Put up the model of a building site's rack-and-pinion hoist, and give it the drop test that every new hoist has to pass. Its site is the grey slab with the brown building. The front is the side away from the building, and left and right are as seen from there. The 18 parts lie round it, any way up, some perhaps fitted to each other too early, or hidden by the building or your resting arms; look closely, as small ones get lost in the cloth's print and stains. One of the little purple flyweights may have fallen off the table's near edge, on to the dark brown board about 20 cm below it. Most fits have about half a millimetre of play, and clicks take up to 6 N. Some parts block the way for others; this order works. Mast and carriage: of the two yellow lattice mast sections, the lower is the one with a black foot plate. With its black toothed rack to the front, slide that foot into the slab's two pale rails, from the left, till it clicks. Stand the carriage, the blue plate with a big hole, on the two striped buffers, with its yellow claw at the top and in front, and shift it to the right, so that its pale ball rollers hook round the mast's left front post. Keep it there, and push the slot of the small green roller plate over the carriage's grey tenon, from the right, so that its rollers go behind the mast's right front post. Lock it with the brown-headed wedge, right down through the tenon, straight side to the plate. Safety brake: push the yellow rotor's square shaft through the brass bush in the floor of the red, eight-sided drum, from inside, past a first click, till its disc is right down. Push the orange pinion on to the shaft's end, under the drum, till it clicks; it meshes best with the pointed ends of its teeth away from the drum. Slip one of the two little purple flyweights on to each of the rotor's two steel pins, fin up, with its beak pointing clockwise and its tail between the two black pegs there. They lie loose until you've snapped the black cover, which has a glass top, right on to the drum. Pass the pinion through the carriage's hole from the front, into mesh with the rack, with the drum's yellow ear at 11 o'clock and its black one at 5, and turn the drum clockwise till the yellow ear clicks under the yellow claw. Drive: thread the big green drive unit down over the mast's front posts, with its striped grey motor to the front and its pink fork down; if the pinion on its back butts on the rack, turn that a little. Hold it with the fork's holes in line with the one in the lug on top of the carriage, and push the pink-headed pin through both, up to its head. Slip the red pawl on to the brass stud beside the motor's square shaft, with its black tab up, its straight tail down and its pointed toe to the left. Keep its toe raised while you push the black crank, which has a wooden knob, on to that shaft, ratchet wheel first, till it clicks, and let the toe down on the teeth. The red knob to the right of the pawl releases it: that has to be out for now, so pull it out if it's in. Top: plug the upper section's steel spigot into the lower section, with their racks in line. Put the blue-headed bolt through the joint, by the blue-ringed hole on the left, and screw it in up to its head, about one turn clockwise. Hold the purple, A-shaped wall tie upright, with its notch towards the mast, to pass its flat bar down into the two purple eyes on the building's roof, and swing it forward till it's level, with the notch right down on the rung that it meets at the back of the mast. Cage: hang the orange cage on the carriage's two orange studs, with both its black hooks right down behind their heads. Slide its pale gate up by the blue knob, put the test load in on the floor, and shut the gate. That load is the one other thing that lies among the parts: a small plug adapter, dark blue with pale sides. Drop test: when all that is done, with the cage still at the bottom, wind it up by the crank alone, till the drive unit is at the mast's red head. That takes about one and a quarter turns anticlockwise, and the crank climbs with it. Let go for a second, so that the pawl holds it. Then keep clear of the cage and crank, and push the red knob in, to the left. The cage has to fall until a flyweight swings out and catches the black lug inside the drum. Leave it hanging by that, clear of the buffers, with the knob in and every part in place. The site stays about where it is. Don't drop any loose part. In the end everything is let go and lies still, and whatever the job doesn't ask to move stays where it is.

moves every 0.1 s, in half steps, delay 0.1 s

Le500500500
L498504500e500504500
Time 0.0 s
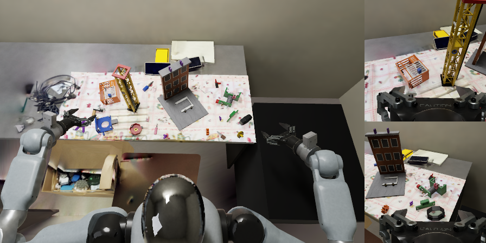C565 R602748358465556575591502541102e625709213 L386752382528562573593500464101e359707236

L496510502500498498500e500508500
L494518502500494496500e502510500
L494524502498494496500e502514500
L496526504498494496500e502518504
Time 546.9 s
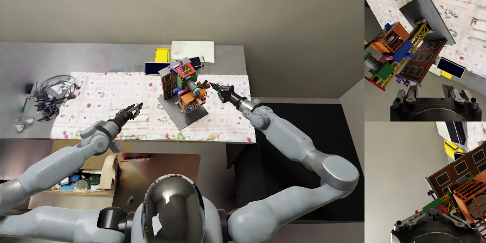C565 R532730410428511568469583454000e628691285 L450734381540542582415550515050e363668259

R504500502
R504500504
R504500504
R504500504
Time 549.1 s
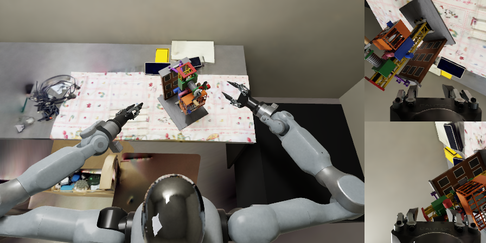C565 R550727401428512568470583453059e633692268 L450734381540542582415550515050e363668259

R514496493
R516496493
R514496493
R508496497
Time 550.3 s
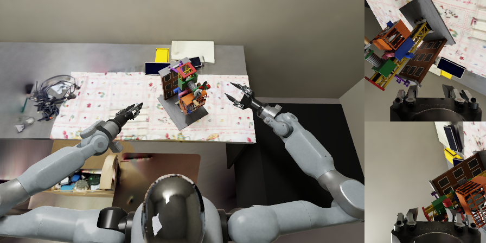C565 R553726399428512568470583453059e634693265 L450734381540542582415550515050e363668259

hold
hold
hold
hold
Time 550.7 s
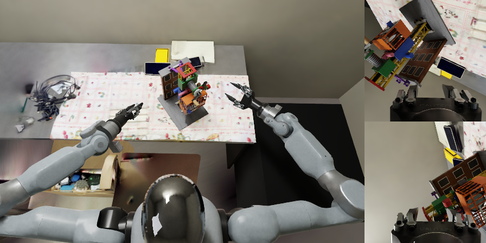C565 R553726399428512568470583453059e634693265 L450734381540542582415550515050e363668259

done
